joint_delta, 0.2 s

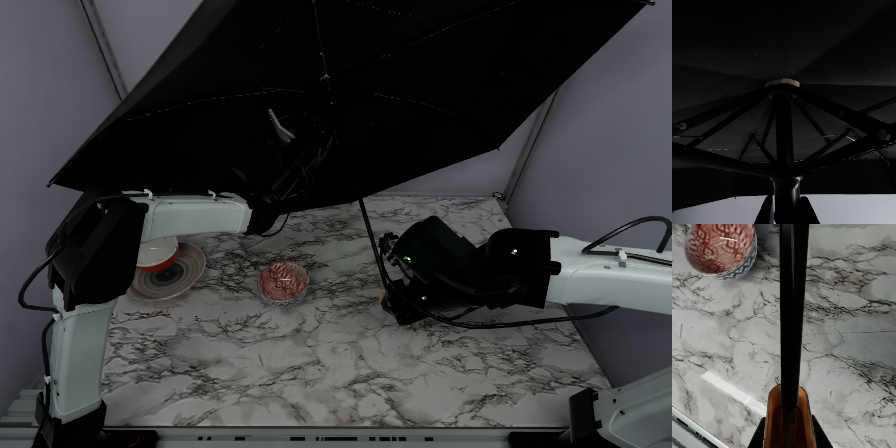R joints 65 79 64 -42 13 37, 185 -98 175, 44 39 -81, 46 -87 -17, 22. L joints -40 119 90 57 2 -62, 462 8 398, 65 -59 47, -63 -8 77, 16. Camera -173 5 657, 76 -1 -65, 0 -100 1

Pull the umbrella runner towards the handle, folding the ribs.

R496490513541541481496 L500494517484498502484
